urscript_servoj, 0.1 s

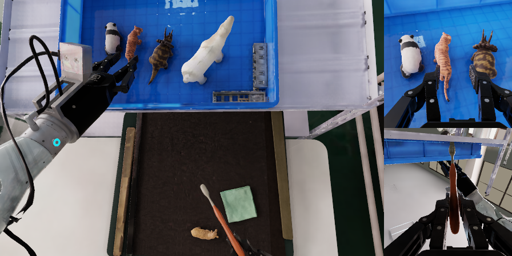R joints 13 -54 -58 72 30 -63 74, 338 -32 336, 77 63 10, -62 77 -14, 13. L joints -83 52 43 -78 134 48 -108, 727 234 397, 85 -19 -50, -20 -98 4, 41. Camera 446 8 895, 23 11 -97, 7 -99 -10
servoj([0.2232, -0.9426, -1.0091, 1.2547, 0.5253, -1.0948, 1.2848]) # right
rq_move(222) # right
servoj([-1.4525, 0.9010, 0.7559, -1.3550, 2.3403, 0.8344, -1.8845]) # left
rq_move(147) # left

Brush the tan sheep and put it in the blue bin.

rq_move(255) # right
servoj([-1.4865, 0.7672, 0.7531, -1.4073, 2.0896, 0.8424, -1.6997]) # left
rq_move(146) # left
